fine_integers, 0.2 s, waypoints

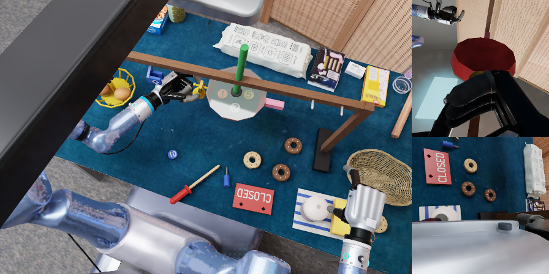R 305 -392 225, 40 50 -77, 88 2 47, 99, tips -22 47 137, -29 165 135, -29 83 76, -47 87 73, -63 88 64. L 436 53 242, 6 -92 39, 99 2 -12, 25, tips 32 85 133, 37 130 131, 36 85 76, 53 87 71, 70 91 66. Camera 21 -129 1083, 32 13 -94, 36 -93 0
30536,-39207,22548,-19112,-22219,-10652,9895,-2214,4730,13690,-2857,16519,13469,-2927,8328,7625,-4713,8656,7297,-6345,8798,6408,43599,5291,24247,8205,10013,-14250,2511,3209,8516,13277,3744,12990,13107,3593,8473,7648,5293,8674,7120,7046,9106,6554

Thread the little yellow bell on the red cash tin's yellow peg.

30343,-39191,21840,-19138,-22358,-10113,9167,-2228,4899,13709,-2872,16296,13512,-2927,8328,7625,-4713,8656,7297,-6345,8798,6408,43695,5487,24180,8217,9987,-14143,4369,3241,8168,13402,3784,13499,13240,3593,8473,7648,5293,8674,7120,7046,9106,6553
